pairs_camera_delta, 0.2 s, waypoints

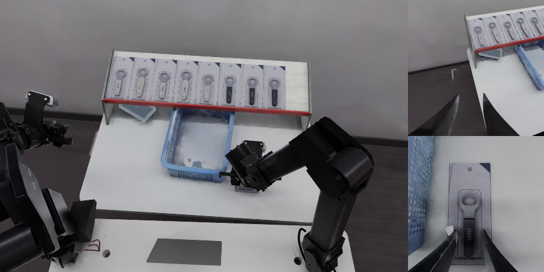R 133 122 1033, 4 9 100, 100 8 -5, 36. L -381 -28 905, 26 -27 93, 94 28 -18, 35. Camera 943, 1 -55 -83

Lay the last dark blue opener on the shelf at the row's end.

R: grip=-4 | L: position x=+0 y=+0 z=+0 rotation rx=-0.1 ry=+0.0 rz=+0.0 grip=+1
